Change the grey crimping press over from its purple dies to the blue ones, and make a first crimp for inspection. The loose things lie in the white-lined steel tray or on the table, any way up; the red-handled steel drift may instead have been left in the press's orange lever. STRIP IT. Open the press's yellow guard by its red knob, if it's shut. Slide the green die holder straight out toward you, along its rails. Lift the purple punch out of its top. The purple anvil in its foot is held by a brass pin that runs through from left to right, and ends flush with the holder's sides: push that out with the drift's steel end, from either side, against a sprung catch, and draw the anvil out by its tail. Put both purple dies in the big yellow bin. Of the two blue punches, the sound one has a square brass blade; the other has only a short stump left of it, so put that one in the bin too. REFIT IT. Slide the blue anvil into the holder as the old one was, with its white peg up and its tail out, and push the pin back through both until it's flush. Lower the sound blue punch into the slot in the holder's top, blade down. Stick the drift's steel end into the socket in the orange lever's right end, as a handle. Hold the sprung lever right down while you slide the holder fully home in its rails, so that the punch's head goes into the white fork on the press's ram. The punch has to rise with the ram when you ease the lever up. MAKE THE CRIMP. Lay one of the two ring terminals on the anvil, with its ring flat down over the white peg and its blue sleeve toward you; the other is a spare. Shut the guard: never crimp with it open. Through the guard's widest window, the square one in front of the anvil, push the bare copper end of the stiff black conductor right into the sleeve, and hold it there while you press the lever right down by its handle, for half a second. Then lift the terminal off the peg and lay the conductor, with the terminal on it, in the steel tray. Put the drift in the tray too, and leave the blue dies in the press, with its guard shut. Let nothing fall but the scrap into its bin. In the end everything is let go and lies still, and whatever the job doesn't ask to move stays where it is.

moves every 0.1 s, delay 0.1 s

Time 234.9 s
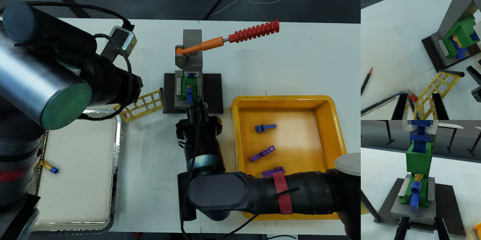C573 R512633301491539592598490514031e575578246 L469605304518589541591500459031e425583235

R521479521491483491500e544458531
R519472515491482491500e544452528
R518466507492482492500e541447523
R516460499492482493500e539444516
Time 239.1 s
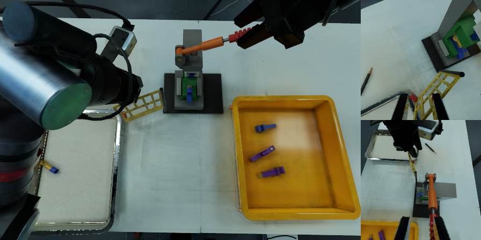C573 R526570311440580499494496600031e606508264 L469605304518589541591500459031e425583235

R527494510499503488500e498494501
R525494509499504489500e498495501
R520494508499504491500e498496500
R515495506500502494500e499497500
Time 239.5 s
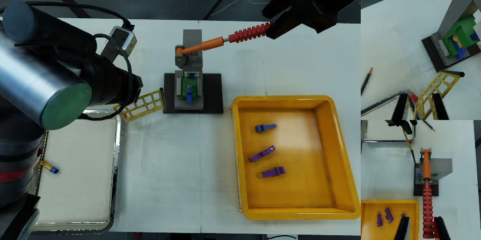C573 R538568314455590499499500600031e605505265 L469605304518589541591500459031e425583235

R508496503500501497500e499498500
R502497502e499499500
R500498502
hold
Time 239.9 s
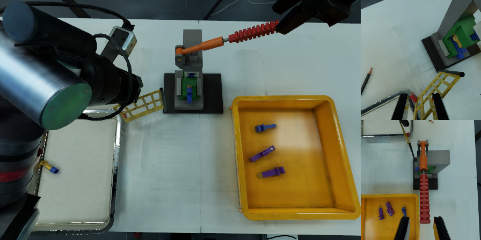C573 R541567315459591500500501600031e605505265 L469605304518589541591500459031e425583235

hold
hold
L500500500500500500469
L500500500500500500469
L500500500500500500482
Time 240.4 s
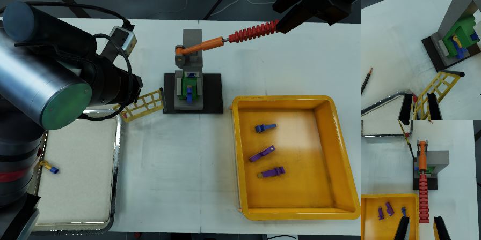C573 R541567315459591500500500600031e605505265 L469605304518589541591500459009e425583235

hold
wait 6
L500506499
L500512499
L500513497
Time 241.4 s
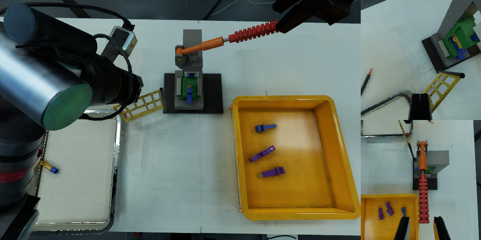C573 R540567316459591500500500600031e605505265 L469606304519589541591500459000e424583234

L500513496e489497496
L501514496e488496495
L499512496
L501507492500497501500
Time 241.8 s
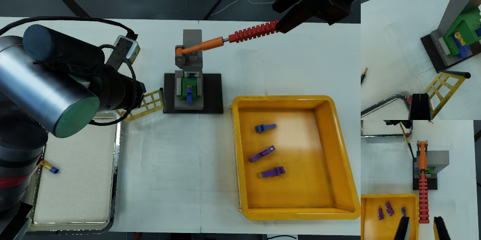C573 R540567316459591500500500600031e605505265 L470611303519589541591500459000e422582232

L502505488500494500500
L504503488500496499500e497500493
L504502488500497500500e495499495
L504501487500496501500
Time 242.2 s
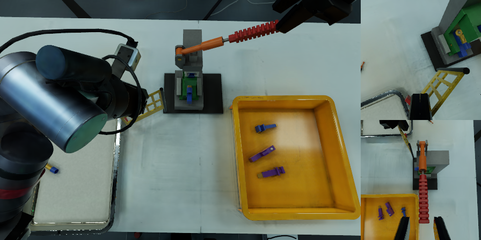C573 R540567316459591500500500600031e605505265 L471612300516589543594500465000e422583229

L504501488500497500500
L506501488500497499500
L506501487500496500500
L506501488500497500500e500500497
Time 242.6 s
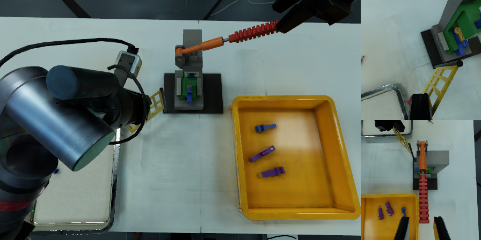C573 R540567316459591500500500600031e605505265 L472612296514589544595500470000e423584226

L508501489501497500500e499500497
L508500490502497500500
L508500490
L509501491502497499500
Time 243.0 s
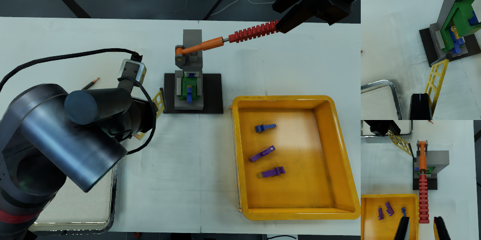C573 R540567316459591500500500600031e605505265 L475612292512588547597500475000e424584224

L511501491503496499500
L511501491503498499500
L510500492504497499500
L512500492505496498500
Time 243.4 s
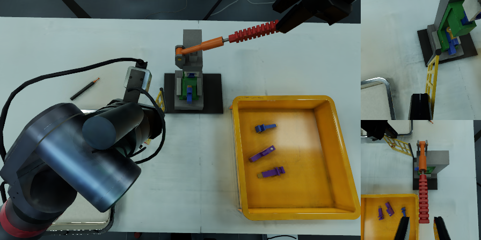C573 R540567316459591500500500600031e605505265 L479612289510585551598501480000e426586221

L512501493503498498500
L511501494504498499500
L513500495506496499500
L512501494504498499500
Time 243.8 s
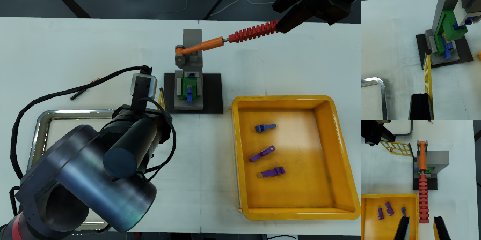C573 R540567316459591500500500600031e605505265 L483612288509581558599500485000e429586217

L512501496504499499500
L513501498505498499500
L512502497504498499500
L512501498504499500500
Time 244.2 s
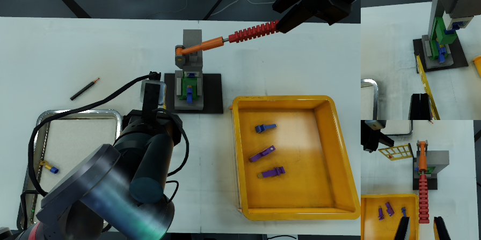C573 R540567316459591500500500600031e605505265 L488612287508576564599500488000e432587215

L514501500506499500500
L512501500505499499500
L511501501504499499500
L513501503505498499500e504501509
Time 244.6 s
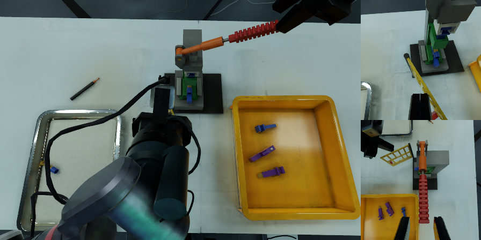C573 R540567316459591500500500600031e605505265 L492612287507571570600500490000e435588214

L512501503504499500500e502501512
L510500506505499501500
L510500508506498500500
L510500506505499499500
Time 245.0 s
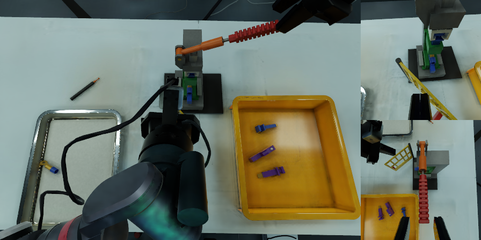C573 R540567316459591500500500600031e605505265 L496612289505566575600500493000e437588217

L509500507505499500500e502500513
L510500509506499500500e502500517
L508499509505500500500
L506499509505499500500
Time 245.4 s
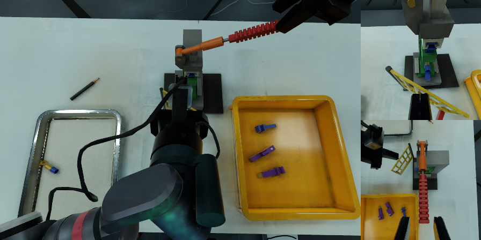C573 R540567316459591500500500600031e605505265 L500612292504560580600500495000e439588221

L507500511506498500500
L507500509505499500500e503499514
L505500510505499500500e501498517
L504500513506499501500
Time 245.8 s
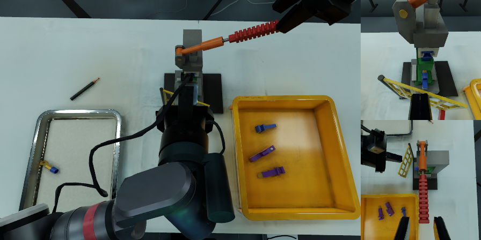C573 R540567316459591500500500600031e605505265 L503612296503554584600499497000e441588224

L503500511504499501500
L503500508503499500500
L503499508504499500500
L501500507503499500500e499497515
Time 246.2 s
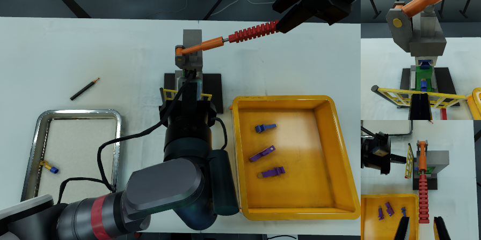C573 R540567316459591500500500600031e605505265 L504612300501549587600500499000e442588228

L501500506502499500500e498497516
L500499504
hold
L499498497
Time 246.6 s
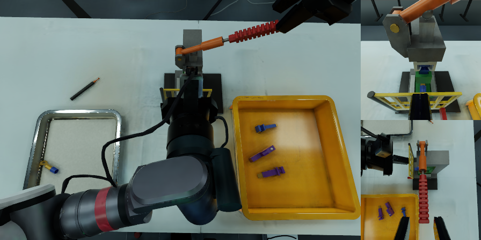C573 R540567316459591500500500600031e605505265 L505612302500547588600500500000e442587231

L499497494
L500497492
L499498492
L499495490500501500532e496499504
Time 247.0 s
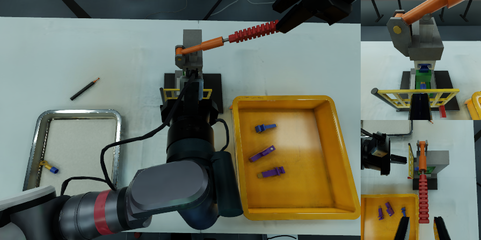C573 R540567316459591500500500600031e605505265 L505610300500547588600500500000e442587231

L499493488500500500532e497499503
L500494493500500500523
L500492495500500500505
L500488495
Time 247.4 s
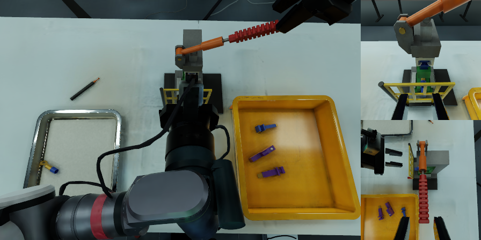C573 R540567316459591500500500600031e605505265 L504608297500547588600500500031e441587231

L501491496
L501496498
hold
hold
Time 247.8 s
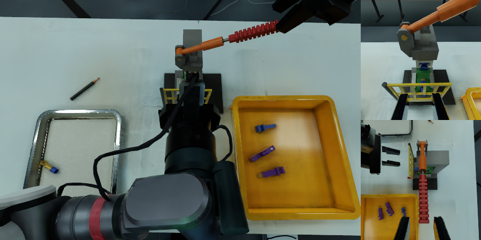C573 R540567316459591500500500600031e605505265 L504605296500547588600500500031e440587231

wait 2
L491506499e492499500
L469521498500497502500e472496500
L439539496499494504500e450490499
L418546493498493505500e436482498
L410542490498493506500e433475496
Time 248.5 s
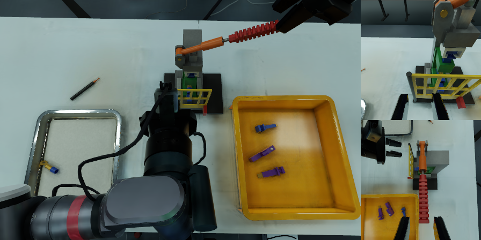C573 R540567316459591500500500600031e605505265 L488615295494547588600501506031e429585231

L419531489499494505500e444473496
L445518492499497504500e464480497
L476507496e484490499
L495501498
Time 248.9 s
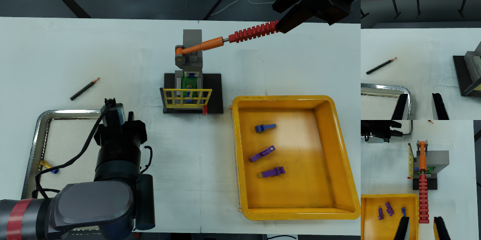C573 R540567316459591500500500600031e605505265 L461626292485548587599507513031e410576230

hold
hold
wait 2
L500501501e500500501
L502501504501502499500e499499502
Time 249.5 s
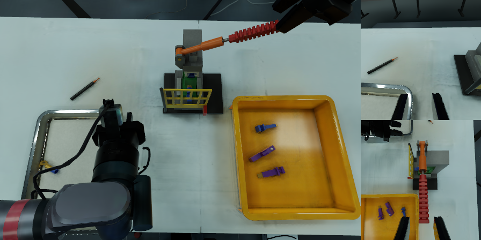C573 R540567316459591500500500600031e605505265 L461626291486548587599507512031e409576230

L506501509502505499500e498497505
L508502514503507499500e497496508
L510502517504509499500e496495510
L512502519504512499500e495493512
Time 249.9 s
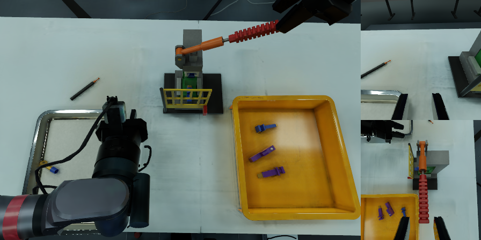C573 R540567316459591500500500600031e605505265 L464627295493546589600504505031e408575232

L513503521504514499500e494491514
L514504522504515499500e494490515
L513506522503516500500e494489516
L512508521501518501500e494487517
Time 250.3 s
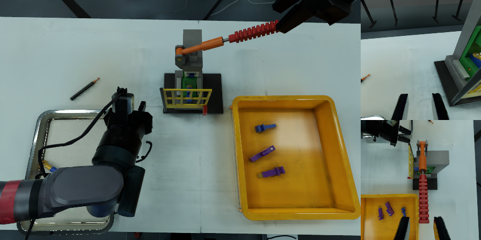C573 R540567316459591500500500600031e605505265 L470629303513542590599502485031e406571238

L509509520500518502500e493486517
L506511519499518502500e494485517
L502513518498519503500e494484518
L495515517496518505500e493482518
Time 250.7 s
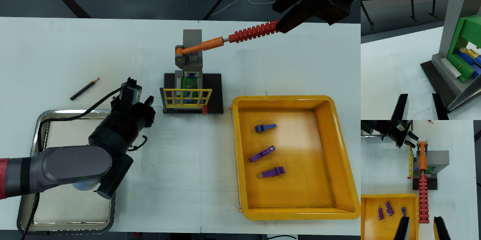C573 R540567316459591500500500600031e605505265 L474633309536544582591502459031e403566244

L488516515494517507500e493481517
L482516513493516508500e494480516
L475515513492514509500e494480515
L469514512490512510500e494480514
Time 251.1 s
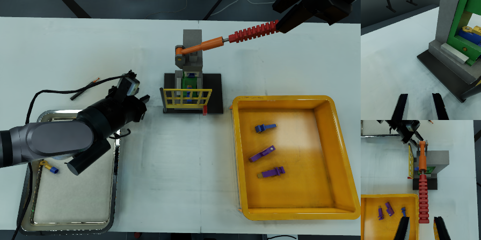C573 R540567316459591500500500600031e605505265 L470640314550555566578504438031e401558251

L463512512489510511500e495479513
L457510511489508512500e495479511
L453506510489506512500e495480510
L450503508488504512500e495480508
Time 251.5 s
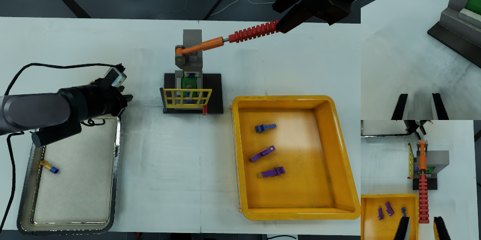C573 R540567316459591500500500600031e605505265 L455646317549573548568503427031e399550256

L449499508489501512500e496480508
L450496507490500511500e496482507
L452494504490500511500e497484505
L455491503490498510500e497485504
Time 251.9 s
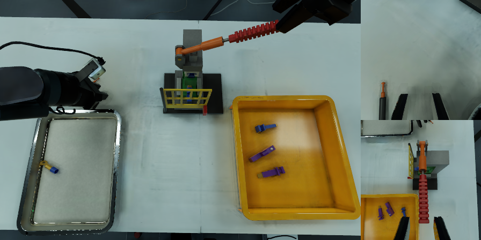C573 R540567316459591500500500600031e605505265 L435646318537587533566501425031e397543258

L460490503492498509500e497487503
L465491502494497507500e498489502
L472492501495497505500e498491502
L480493500496498504500e499494501
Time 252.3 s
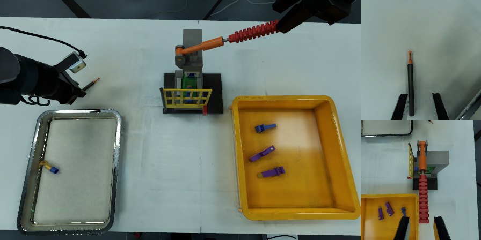C573 R540567316459591500500500600031e605505265 L419643318526594524568500427031e396538259

L488495501498499503500e500496501
L495497502e500498501
L498498502
hold
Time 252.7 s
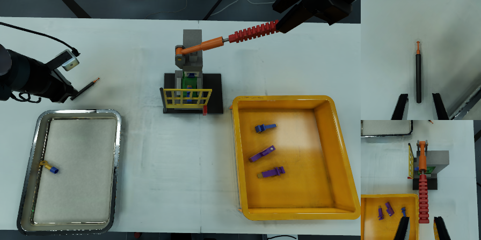C573 R540567316459591500500500600031e605505265 L416642318522595521569500428031e396537260

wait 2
L500506502500500500494
L501511502500500500494
L504512501
L504510501
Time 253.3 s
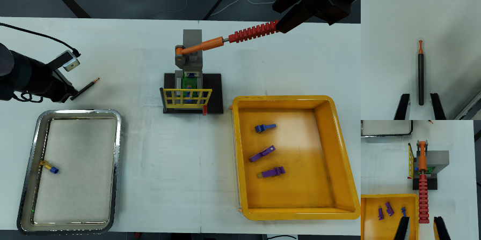C573 R540567316459591500500500600031e605505265 L415644319522595522569500428026e397538260

L503510501
L504511501
L503508500
L503507500
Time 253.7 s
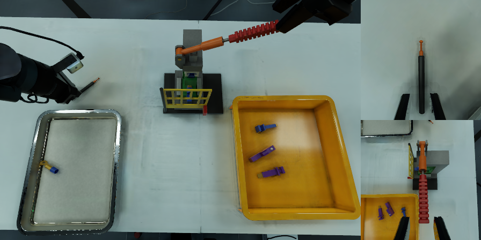C573 R540567316459591500500500600031e605505265 L415648320522595522569501428026e399542261

L502508501
L503508501
L503506500
L503506500
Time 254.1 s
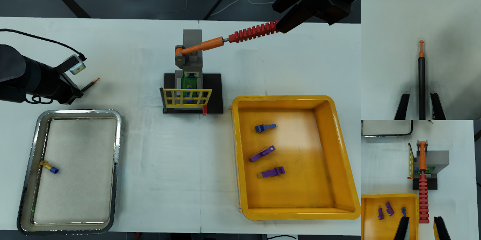C573 R540567316459591500500500600031e605505265 L416650320522595522569501428026e400545261

L503506500
L503506500
L503504500
L503502499499500499474
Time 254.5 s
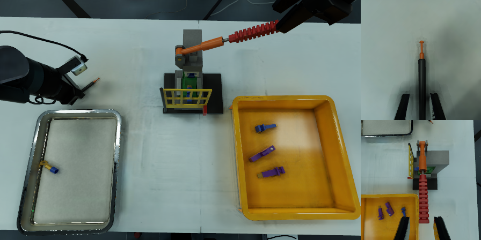C573 R540567316459591500500500600031e605505265 L416652320522595522569501428026e402546262

L502501499500500499474
L502501499500500500487
L502501499500500500492
L502501499500501500492
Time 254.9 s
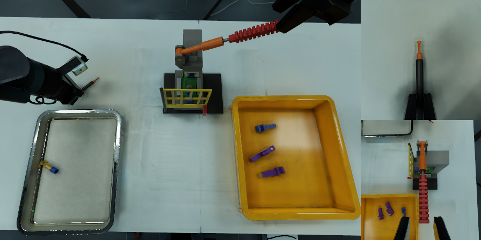C573 R540567316459591500500500600031e605505265 L416652320522595521570500428008e402547262

L501501499500501500492
L501495499
L501489499
L499487502
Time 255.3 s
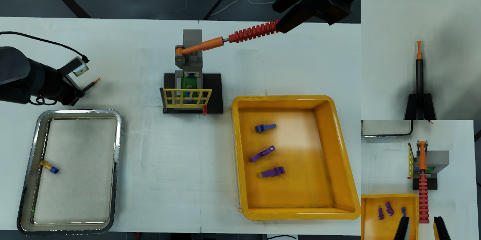C573 R540567316459591500500500600031e605505265 L417651319523595521569499428008e401546261

L498492503
L499497502
L499499502
L499498502
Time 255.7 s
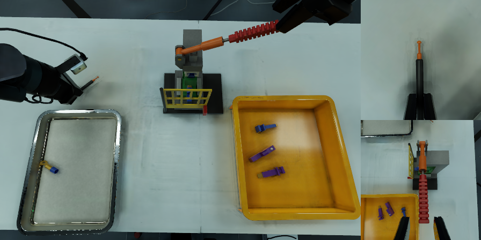C573 R540567316459591500500500600031e605505265 L417649320522595521569500427008e400543261

L499498502
L499499501
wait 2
L503500505500497500492
L508500509500494500492
L509500508500496500492
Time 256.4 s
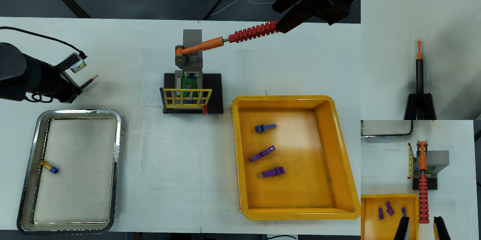C573 R540567316459591500500500600031e605505265 L417649321521595522571500430008e400543262

L509500508500497500492
L509501509500495500492
L508501508500496499492
L508501507500496500492
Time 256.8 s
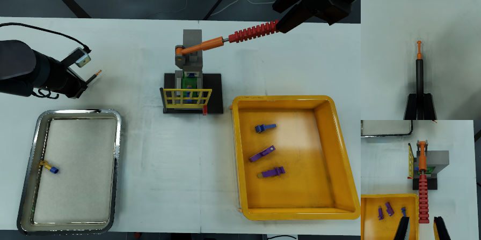C573 R540567316459591500500500600031e605505265 L420649325520595523576500435008e403543265

L509500509500494500492
L509500508
L509501508500497500492
L509501509500495500492
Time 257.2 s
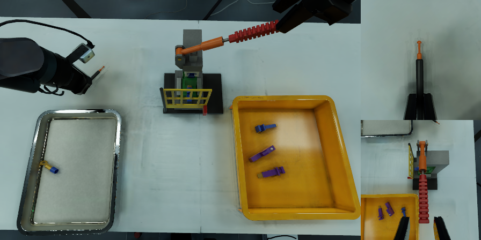C573 R540567316459591500500500600031e605505265 L423649328519595524580500440008e406544267

L509500508500496500492
L507500508500496500492
L509501510500495500492
L509501508500496500492
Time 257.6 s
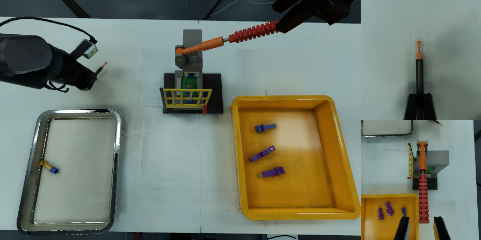C573 R540567316459591500500500600031e605505265 L426649331517595525584500446009e409544269

L508501507500497500492
L507501507500496500492
L508500507500496500492
L507502507500497500492
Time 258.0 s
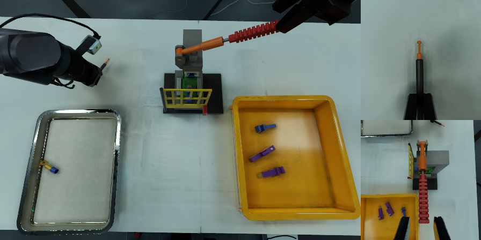C573 R540567316459591500500500600031e605505265 L429649334515595526587499451009e412545271

L507503507500497500492
L507504505500496500492
L505503503
L502504501
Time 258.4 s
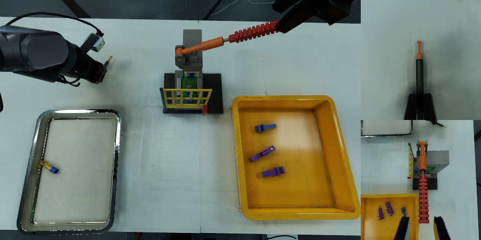C573 R540567316459591500500500600031e605505265 L431650336514595527590500456009e416547272

L501506500
L502507499
L502505499
L502503499
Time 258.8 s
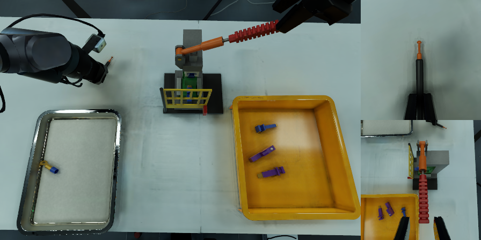C573 R540567316459591500500500600031e605505265 L431652337513595528589500455009e417548272

L501502499
L501501499500500499516
L501501499500500499516
L501501499499499500512
